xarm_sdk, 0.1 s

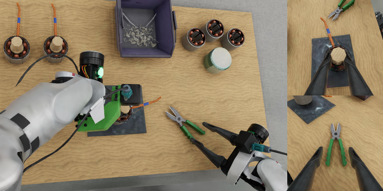R 207 -156 53, 64 61 -47, 69 -72 0, 41. L 260 19 86, -9 -78 -62, -99 11 0, 18. Camera 161 202 712, 18 -33 -93, -10 -94 32
right.set_servo_cartesian([206.7, -155.7, 53.0, 179.7, -62.1, 44.2])
right.set_gripper_position(850)
left.set_servo_cartesian([259.6, 19.0, 86.2, 179.9, -51.8, -96.5])
left.set_gripper_position(381)

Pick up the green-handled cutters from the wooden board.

right.set_servo_cartesian([207.6, -156.3, 53.4, 179.3, -62.0, 44.8])
left.set_servo_cartesian([257.9, 17.9, 81.6, 179.1, -52.1, -95.7])
left.set_gripper_position(135)
